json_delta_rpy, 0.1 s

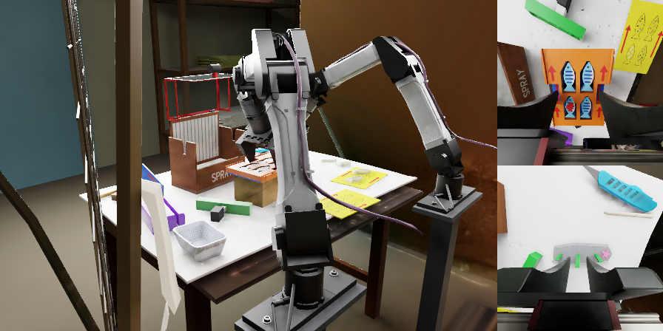R 510 -265 64, 56 13 -82, 22 -97 0, 35. L 352 21 106, 3 -50 -86, -100 -7 0, 86. Camera -345 777 427, 68 -67 -31, -71 -71 -1

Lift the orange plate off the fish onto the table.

{"right": {"position": {"x": 0.4, "y": 0.1, "z": 0.1}, "rotation": {"roll": 0.2, "pitch": 0.0, "yaw": -0.2}, "grip": 0.39}, "left": {"position": {"x": 0.0, "y": -0.4, "z": -0.3}, "grip": 1.00}}
